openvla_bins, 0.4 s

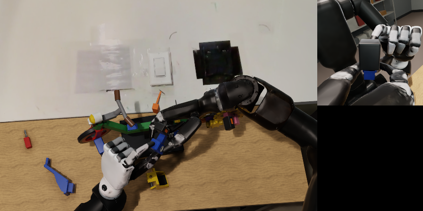R 0 92 848, -47 86 -19, -82 -35 45, 21, tips 15 89 169, 14 128 188, 6 91 124, -8 97 116, -31 110 118. L -7 93 840, 84 -54 -7, -33 -41 -85, 39, tips -13 92 164, -12 152 170, -3 110 116, 11 112 111, 35 114 109. Camera 1118, 0 -35 -94

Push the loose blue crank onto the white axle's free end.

128 128 129 128 129 128 0 128 128 128 128 128 128 128 128 128 128 128 128 128 128 128 128 128 128 128 128 128 168 128 125 128 128 134 128 128 128 128 128 128 128 128 128 128
